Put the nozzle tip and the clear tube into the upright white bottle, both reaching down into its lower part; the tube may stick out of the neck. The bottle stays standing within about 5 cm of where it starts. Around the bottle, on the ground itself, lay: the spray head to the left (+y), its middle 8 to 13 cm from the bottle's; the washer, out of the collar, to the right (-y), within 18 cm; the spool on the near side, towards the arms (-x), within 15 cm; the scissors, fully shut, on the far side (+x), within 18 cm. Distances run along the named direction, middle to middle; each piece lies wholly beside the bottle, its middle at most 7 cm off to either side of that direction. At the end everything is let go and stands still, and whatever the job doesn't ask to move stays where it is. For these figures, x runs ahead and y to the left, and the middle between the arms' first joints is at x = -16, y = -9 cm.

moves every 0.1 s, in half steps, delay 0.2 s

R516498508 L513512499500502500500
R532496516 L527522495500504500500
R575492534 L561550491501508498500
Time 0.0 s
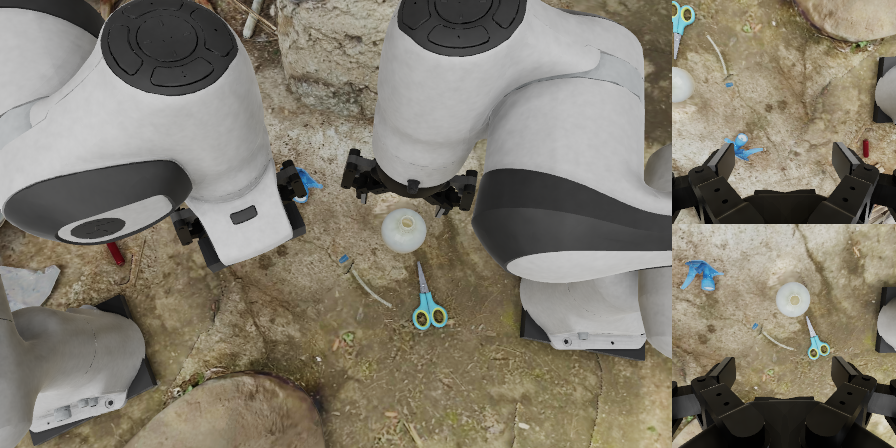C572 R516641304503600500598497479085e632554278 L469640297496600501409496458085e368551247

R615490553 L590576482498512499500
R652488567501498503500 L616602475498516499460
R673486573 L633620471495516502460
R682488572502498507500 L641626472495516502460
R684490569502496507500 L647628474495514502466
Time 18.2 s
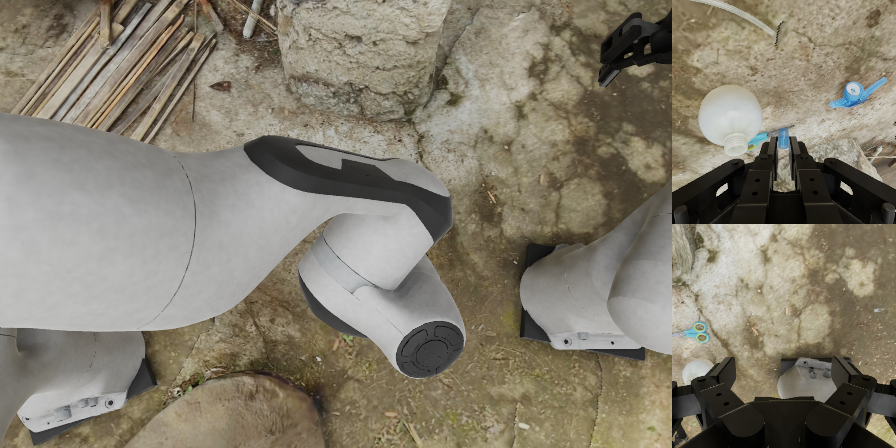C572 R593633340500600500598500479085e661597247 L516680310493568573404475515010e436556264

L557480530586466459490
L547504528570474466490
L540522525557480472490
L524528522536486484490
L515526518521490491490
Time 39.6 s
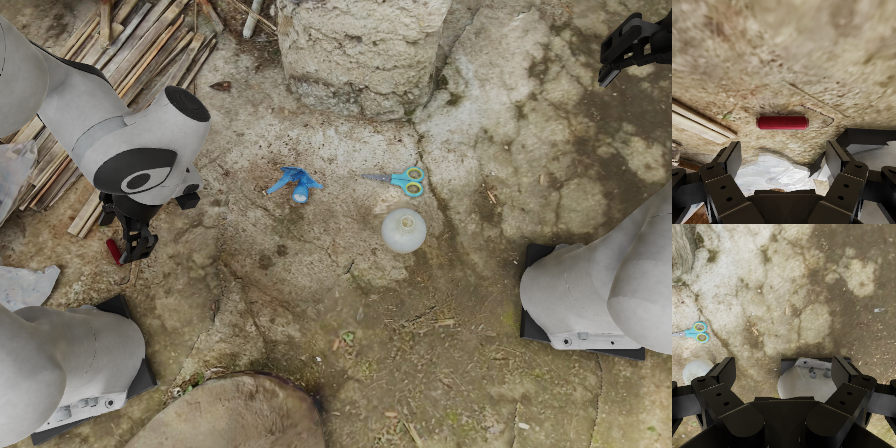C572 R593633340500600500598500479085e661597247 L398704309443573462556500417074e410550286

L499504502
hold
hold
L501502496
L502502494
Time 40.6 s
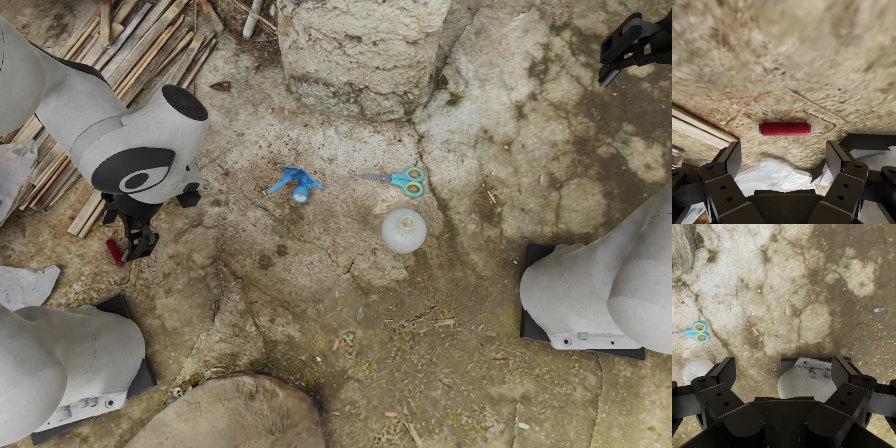C572 R593633340500600500598500479085e661597247 L398705309444574463555500417074e410550287

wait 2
L497504497
L492512493
L483522487
L477532483
L475532482
L476530485
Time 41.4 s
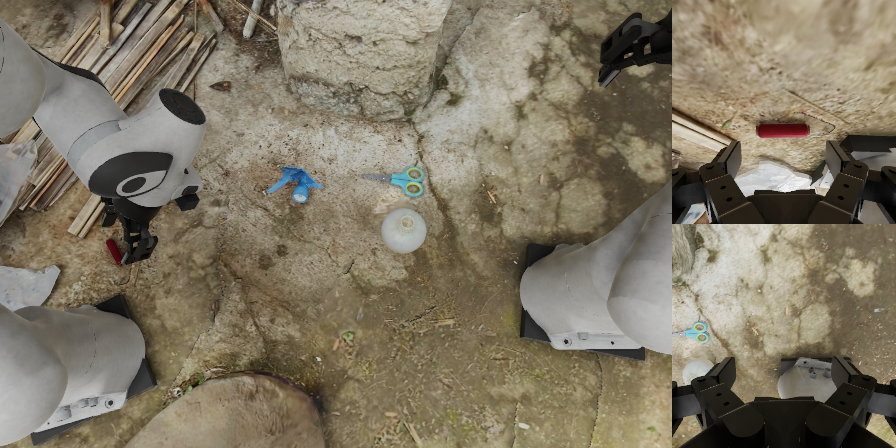C572 R593633340500600500598500479085e661597247 L396707307445575463554499416074e410551288

L480522490
L486516497502496505500
L489510502504496506500
L492506504505496504500
L492504505505496504500
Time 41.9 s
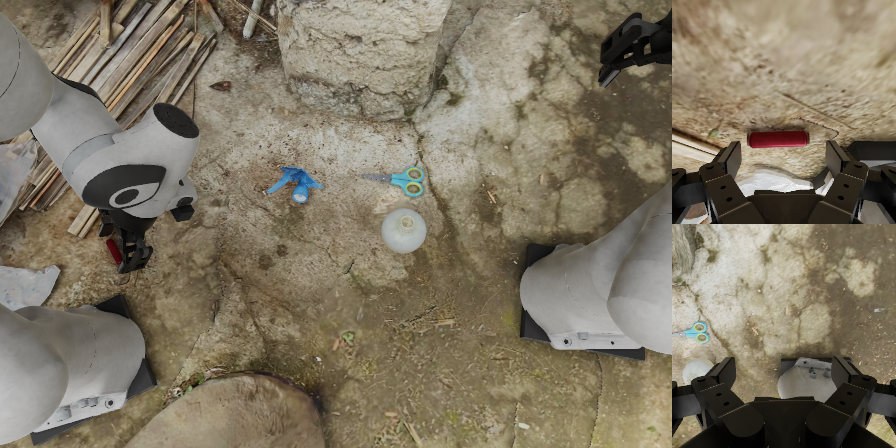C572 R593633340500600500598500479085e661597247 L394711305445575463554498416074e411552291

L493504506503496503500
L492502504503496503500
L494502504
L497502503503498503460
L501500503501500503460
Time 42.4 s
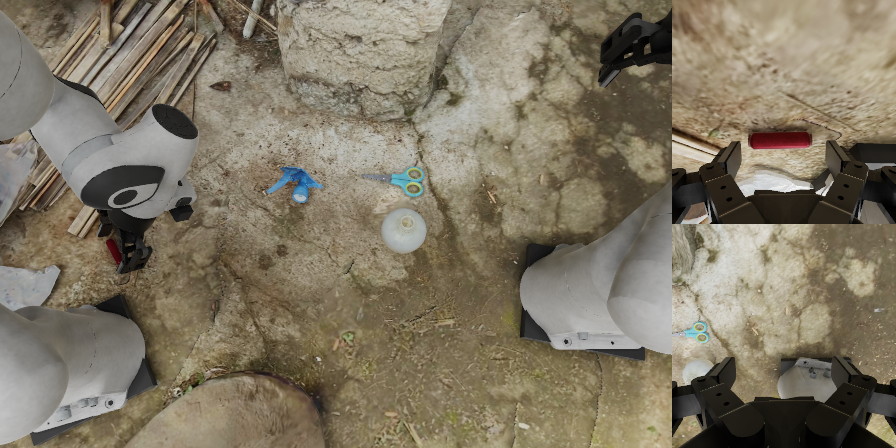C572 R593633340500600500598500479085e661597247 L393711305445575463555499417074e411552292

L501500503501502503460
L503500503499502502460
L503500503500502500460
L503500503500502500460
L503488503500502500460
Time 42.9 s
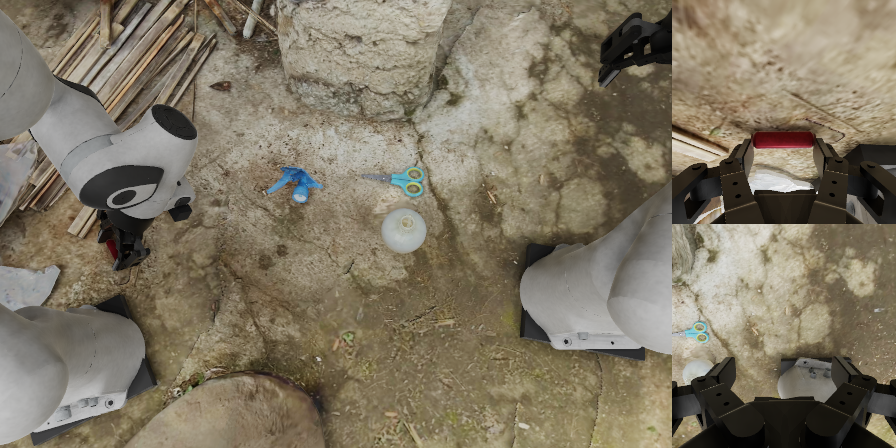C572 R593633340500600500598500479085e661597247 L393711305445574463556500417052e411552292

L503474503
L523448500501510498490
L541422498502518494490
L586412492502534488490
L625414480501548481490
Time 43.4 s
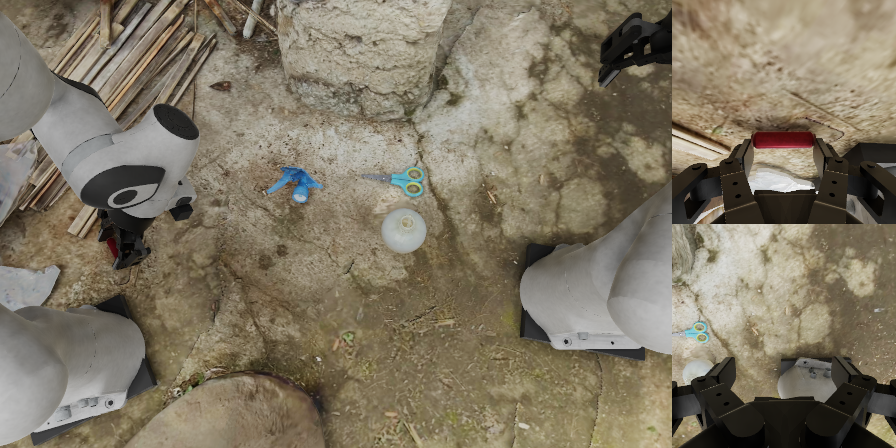C572 R593633340500600500598500479085e661597247 L396707307443575467551501414052e410551286

L656428466499558480490
L667442458498562482490
L668456456499562487490
L669466461498562489490
L668472467496560492490
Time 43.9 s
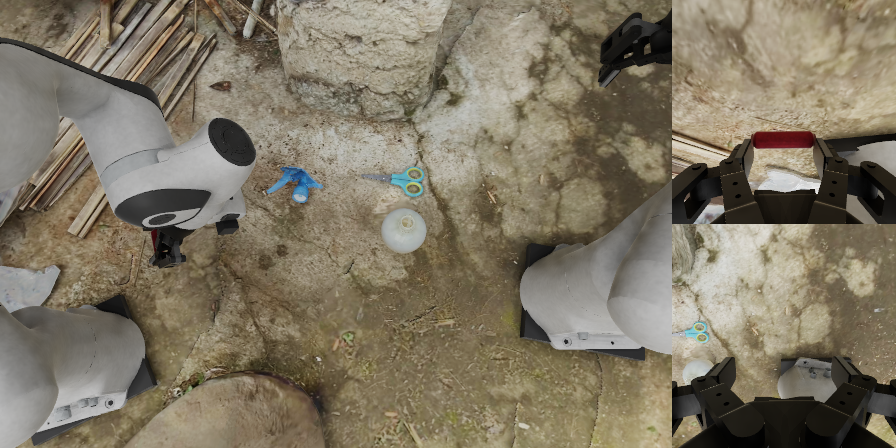C572 R593633340500600500598500479085e661597247 L423699305443582489521501402052e409547273

L671478472495558496490
L672484473495558502490
L672490473495558507490
L673496477496558509490
L673500482498558512490
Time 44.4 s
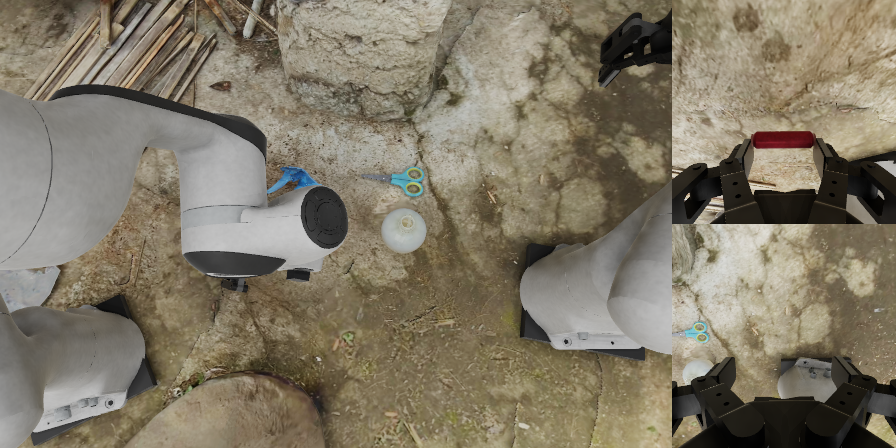C572 R593633340500600500598500479085e661597247 L459695299449585515479505402052e419549269

L675504484501558515490
L676506485502558518490
L678510486503558520490
L681514484502558522490
L676524485504556523490
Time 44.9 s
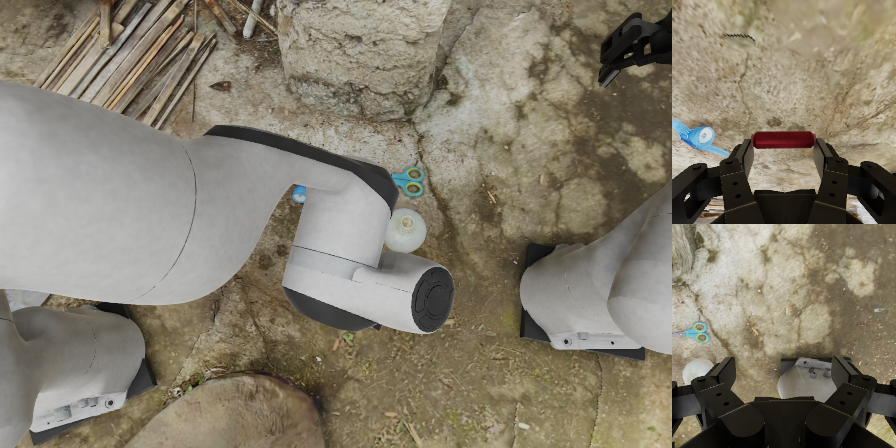C572 R593633340500600500598500479085e661597247 L489695296455582534447507415052e435556272

L671534487505554526490
L640552490504542523490
L614564493503530520490
L570564501501518515490e575582494
L538556508500508513490e553564494
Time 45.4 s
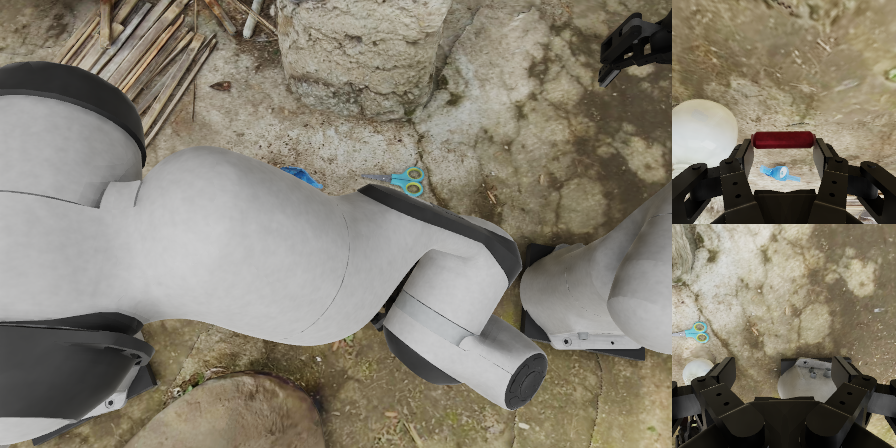C572 R593633340500600500598500479085e661597247 L518703292462577552423504437052e454570272

L517534513500504511490
L510516512499502508490
L509500510498502506490
L509500510
L507500509
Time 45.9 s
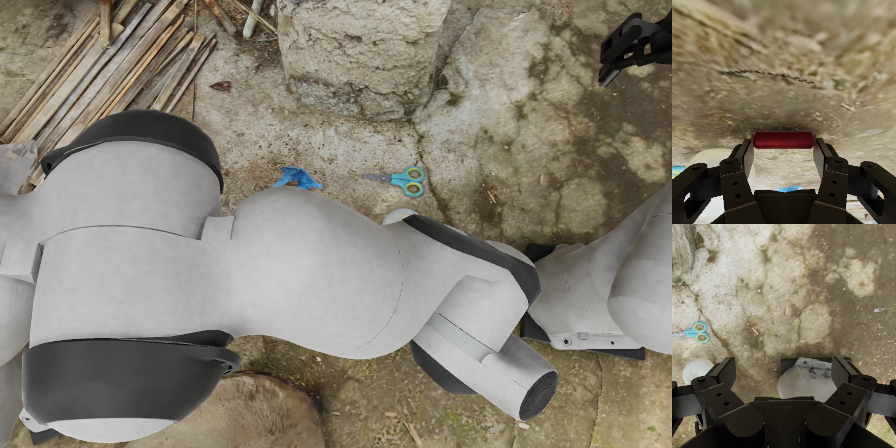C572 R593633340500600500598500479085e661597247 L521711292460574554421502439053e462579271

L507500509
L506500507
L506500507
L504500506
L500500504
L499500502
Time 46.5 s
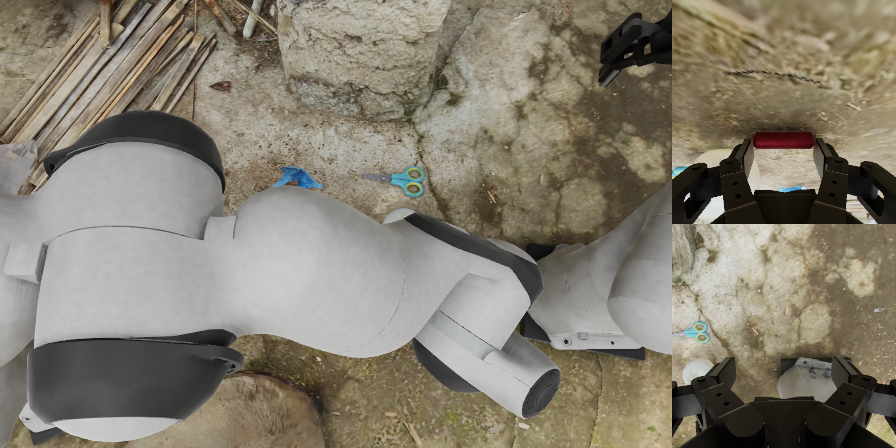C572 R593633340500600500598500479085e661597247 L523711293460574554420501440053e463580271

hold
L494500498
L495500496
L495500496
L495500496
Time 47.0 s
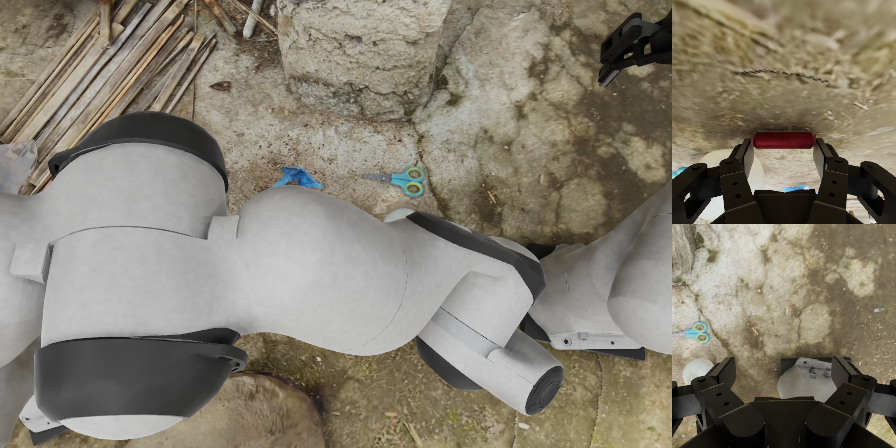C572 R593633340500600500598500479085e661597247 L523711293460574553420500440053e463580271

L495500496
L495500496
L495498496500500500514
L495498496500500500514
L495498496500500500514
L496498499500500500508
L504480495
L511464489
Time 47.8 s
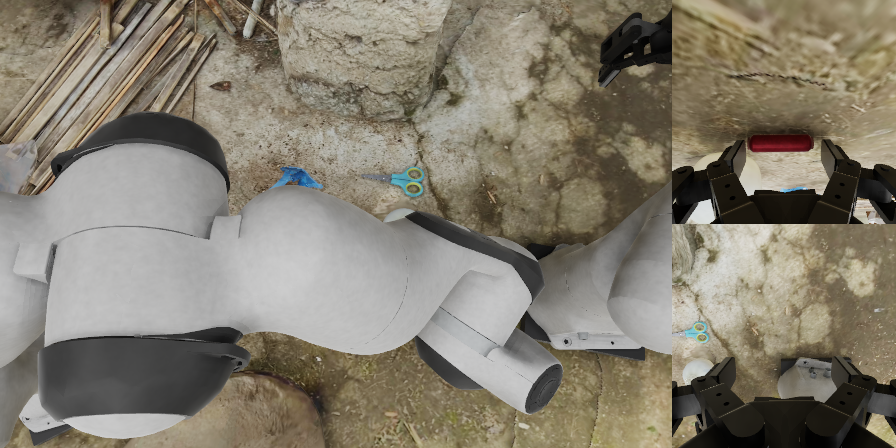C572 R593633340500600500598500479085e661597247 L522712293459574553421499439067e463580271

L511424487494504498500
L509388488488508498500
L487352512473518498500
L462332539461524496500
L420344577446534495480
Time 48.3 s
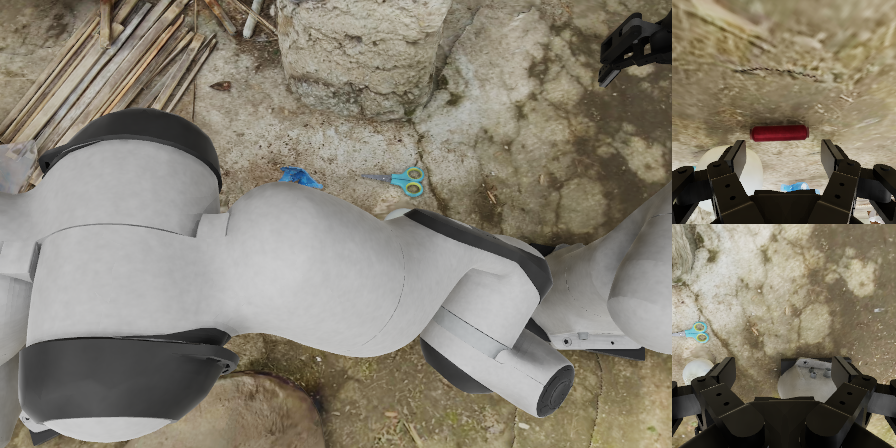C572 R593633340500600500598500479085e661597247 L525704290460577549419495442066e457575272

L393364603438540490480
L368402619435546484483
L357434620436548483492
L384462581457538484500
L391486570460538481500
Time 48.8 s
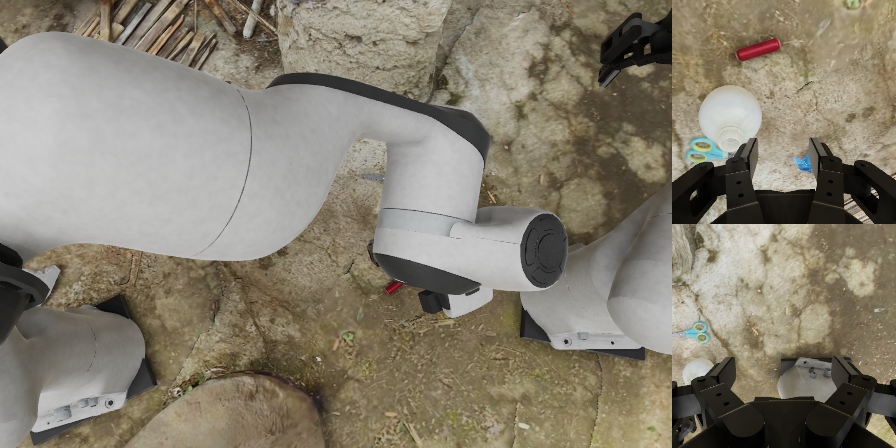C572 R593633340500600500598500479085e661597247 L509680311472594519407479470046e434556277

L427498537474530484500
L424506549468534482500
L440502541476528485500
L425522564470534478500
L416538577465538474500
